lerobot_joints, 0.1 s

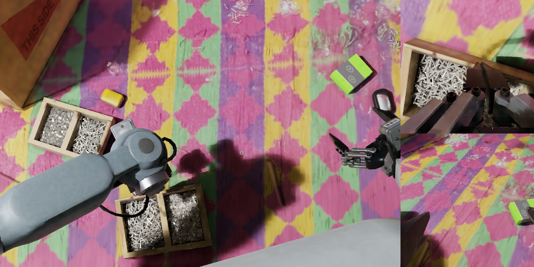R joints -122 50 43 115 32 -1 -7, 302 -333 231, 80 21 -57, 26 -97 1, 101. L joints 19 -58 63 -92 -134 4 -66, 312 77 69, 1 1 -100, 23 -97 -1, 3. Camera 107 27 1183, 25 -7 -96, -27 -96 0
{"right_j1.pos": -121.8, "right_j2.pos": 50.0, "right_j3.pos": 43.4, "right_j4.pos": 115.0, "right_j5.pos": 32.2, "right_j6.pos": -1.2, "right_j7.pos": -6.6, "right_grip.pos": 100, "left_j1.pos": 18.8, "left_j2.pos": -58.3, "left_j3.pos": 63.2, "left_j4.pos": -91.7, "left_j5.pos": -133.6, "left_j6.pos": 4.5, "left_j7.pos": -66.3, "left_grip.pos": 3}

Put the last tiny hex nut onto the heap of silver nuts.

{"right_j1.pos": -121.8, "right_j2.pos": 50.0, "right_j3.pos": 43.4, "right_j4.pos": 115.0, "right_j5.pos": 32.2, "right_j6.pos": -1.2, "right_j7.pos": -6.6, "right_grip.pos": 100, "left_j1.pos": 21.3, "left_j2.pos": -59.3, "left_j3.pos": 63.9, "left_j4.pos": -94.6, "left_j5.pos": -130.6, "left_j6.pos": 3.2, "left_j7.pos": -67.5, "left_grip.pos": 0}
